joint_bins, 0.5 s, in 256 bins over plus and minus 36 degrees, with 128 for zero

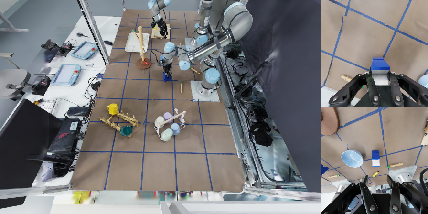R joints 93 -84 99 -78 -81 17, 381 -180 216, -48 14 -86, -28 -96 0, 64. L joints -87 -84 -134 -51 90 -20, 374 259 94, 0 0 -100, 41 -91 0, 45. Camera 447 1137 1015, -2 -49 -87, -100 -1 3

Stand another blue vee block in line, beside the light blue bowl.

128 128 128 128 128 128 186 128 128 128 127 128 128 14
